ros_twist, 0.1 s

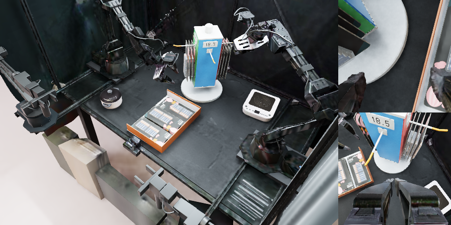R 131 -190 355, 23 55 -81, 92 -40 -1, 0. L 33 66 154, 45 -56 -70, -89 -33 -31, 55. Camera -758 -557 963, 53 44 -73, 64 -77 0

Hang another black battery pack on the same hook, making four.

right_twist: {linear: {x: 0.000, y: 0.000, z: 0.000}, angular: {x: 0.00, y: 0.00, z: 0.00}}
right_gripper: {position: 0.000}
left_twist: {linear: {x: -0.051, y: -0.051, z: -0.048}, angular: {x: 0.59, y: 0.20, z: -0.29}}
left_gripper: {position: 0.055}
